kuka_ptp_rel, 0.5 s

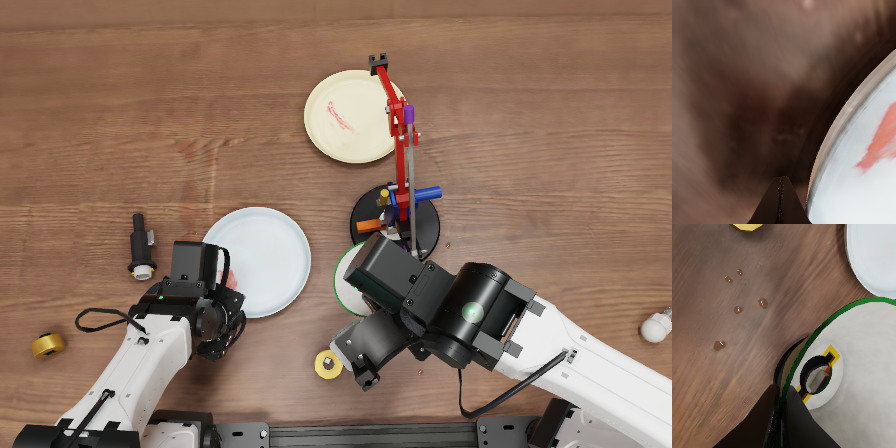R joints 55 77 69 -66 4 -74, 170 -23 193, 22 19 -96, 74 61 29, 4. L joints -5 73 24 -31 4 -70, 191 218 14, 16 -10 -98, 89 -41 19, 0. Camera 36 40 917, 32 1 -95, -2 -100 -1

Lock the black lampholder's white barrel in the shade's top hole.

R: GRIP(0.0)
L: PTP_REL {A1 -0.52, A2 0.82, A3 0.43, A4 0.69, A5 -0.02, A6 -0.29}
